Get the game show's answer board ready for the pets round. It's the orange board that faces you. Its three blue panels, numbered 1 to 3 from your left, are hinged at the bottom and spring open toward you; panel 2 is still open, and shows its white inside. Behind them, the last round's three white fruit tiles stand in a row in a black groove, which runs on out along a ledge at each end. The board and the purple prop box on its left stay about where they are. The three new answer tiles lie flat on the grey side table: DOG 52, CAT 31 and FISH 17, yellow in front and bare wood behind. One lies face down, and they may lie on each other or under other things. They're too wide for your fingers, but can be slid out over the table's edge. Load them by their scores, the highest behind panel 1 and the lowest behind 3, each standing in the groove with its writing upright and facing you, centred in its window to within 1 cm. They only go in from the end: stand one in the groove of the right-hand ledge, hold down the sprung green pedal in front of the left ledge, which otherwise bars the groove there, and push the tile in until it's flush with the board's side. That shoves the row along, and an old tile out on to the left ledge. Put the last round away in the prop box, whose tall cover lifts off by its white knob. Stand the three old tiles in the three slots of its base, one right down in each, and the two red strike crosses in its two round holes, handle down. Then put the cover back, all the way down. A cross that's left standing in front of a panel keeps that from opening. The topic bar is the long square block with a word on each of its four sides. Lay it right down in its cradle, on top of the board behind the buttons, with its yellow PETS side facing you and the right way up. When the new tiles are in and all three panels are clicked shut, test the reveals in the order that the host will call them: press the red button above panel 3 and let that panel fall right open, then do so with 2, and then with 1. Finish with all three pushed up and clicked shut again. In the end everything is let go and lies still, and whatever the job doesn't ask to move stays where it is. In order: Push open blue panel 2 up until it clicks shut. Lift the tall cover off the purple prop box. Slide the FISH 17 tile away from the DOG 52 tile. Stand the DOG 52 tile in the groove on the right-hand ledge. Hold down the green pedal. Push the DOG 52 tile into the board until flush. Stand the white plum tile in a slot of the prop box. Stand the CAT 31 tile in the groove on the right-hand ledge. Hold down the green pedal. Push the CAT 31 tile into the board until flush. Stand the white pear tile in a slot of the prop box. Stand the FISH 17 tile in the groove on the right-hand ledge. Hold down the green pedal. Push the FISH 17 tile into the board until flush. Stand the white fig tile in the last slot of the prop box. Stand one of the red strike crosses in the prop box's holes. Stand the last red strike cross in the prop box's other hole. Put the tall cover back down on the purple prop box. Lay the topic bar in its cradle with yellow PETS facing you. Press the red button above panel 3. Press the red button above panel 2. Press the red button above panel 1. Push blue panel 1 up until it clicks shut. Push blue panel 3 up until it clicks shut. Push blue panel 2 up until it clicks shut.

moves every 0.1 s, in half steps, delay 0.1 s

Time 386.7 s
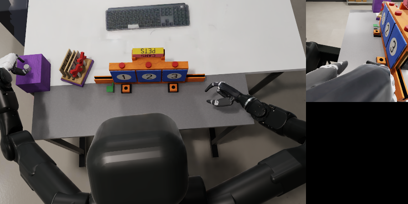C572 R549744339412547494491496600035e614681279 L363749373527594520448496586042e383723287

L490504505503494490500
L492504505503496492500
L491504507503496492500
L491502507501494490500
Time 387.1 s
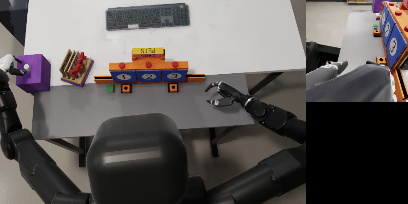C572 R549744339412547494491496600035e614681279 L360750373531592522444499583042e383722288

L498500506501496492500
L504496506
L506496506
L506498504
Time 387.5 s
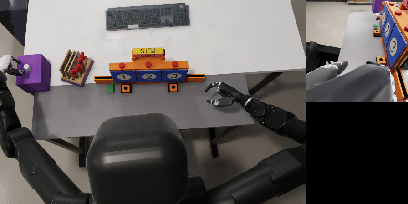C572 R549744339412547494491496600035e614681279 L359751373534591523442501582042e383720289

L506498504
L504498504
hold
hold
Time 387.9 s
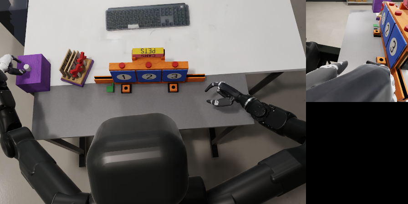C572 R549744339412547494491496600035e614681279 L359751374534591523443501582042e383720290

hold
hold
L504514502
L508522505
L510528503
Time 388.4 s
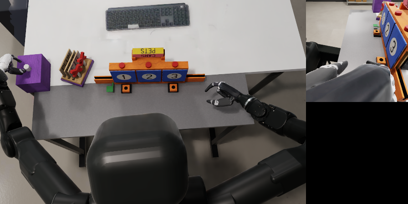C572 R549744339412547494491496600035e614681279 L360751375534591524443500582042e384721290

L506524500
L502522498498500500493
L502520498498500502493
L504522500
